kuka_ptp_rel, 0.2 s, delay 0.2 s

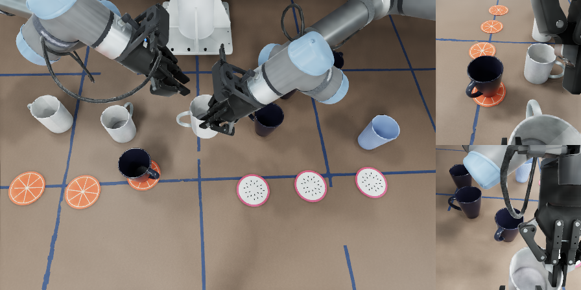R joints 40 -58 101 -50 126 -7, 443 -35 262, 6 64 -76, 100 0 8, 34. L joints -41 -131 -81 -142 -129 2, 510 10 196, 2 -64 -77, -100 -3 0, 11. Camera 836 -5 808, -40 7 -92, 6 100 5

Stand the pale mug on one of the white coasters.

R: PTP_REL {A1 -0.02, A2 0.04, A3 -0.01, A4 -0.09, A5 0.09, A6 0.02}
R: GRIP(33.7)
L: PTP_REL {A1 -2.33, A2 -0.90, A3 7.12, A4 -5.79, A5 0.17, A6 -2.48}
L: GRIP(0.0)
